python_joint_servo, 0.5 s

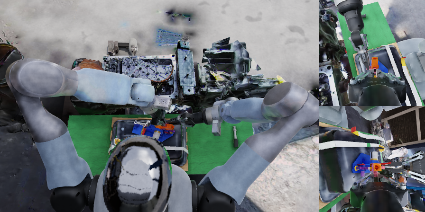R joints -113 -57 30 110 -24 25 49, 337 -74 655, -4 88 -48, 13 48 87, 12. L joints 106 75 -74 -115 -89 23 26, 318 -54 679, -7 -31 -95, -97 25 -1, 8. Camera -28 -38 1726, 38 1 -92, 6 -100 1
right.servo_j([-1.975, -0.990, 0.526, 1.921, -0.424, 0.433, 0.861])
right.gripper.move(0.012)
left.servo_j([1.842, 1.318, -1.295, -2.016, -1.552, 0.407, 0.458])
left.gripper.move(0.008)

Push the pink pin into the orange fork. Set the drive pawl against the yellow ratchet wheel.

right.servo_j([-1.975, -0.990, 0.530, 1.921, -0.431, 0.433, 0.860])
right.gripper.move(0.027)
left.gripper.move(0.023)
